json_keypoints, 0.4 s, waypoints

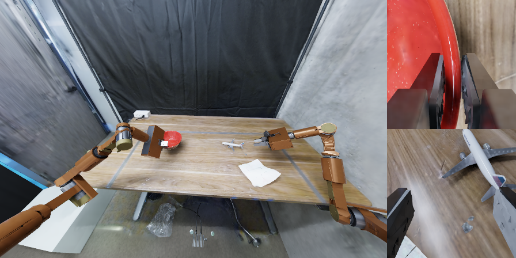R 741 -372 120, 30 74 -60, 85 -50 -19, 40. L 733 163 90, 40 -37 -84, -88 7 -46, 7. Base. Camera 289 -1 579, 79 0 -62, 0 -100 0
{"right": {"points": [704.9, -460.8, 193.0, 715.5, -357.2, 126.1, 766.4, -387.3, 114.7]}, "left": {"points": [684.2, 207.3, 190.5, 720.6, 163.6, 84.0, 744.7, 161.6, 96.5]}, "base": [0.0, 0.0, 0.000]}

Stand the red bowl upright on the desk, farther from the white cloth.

{"right": {"points": [748.1, -434.3, 176.8, 753.7, -334.9, 103.2, 810.3, -355.9, 103.9]}, "left": {"points": [707.9, 295.7, 184.7, 747.5, 251.5, 80.0, 765.2, 250.0, 89.2]}}
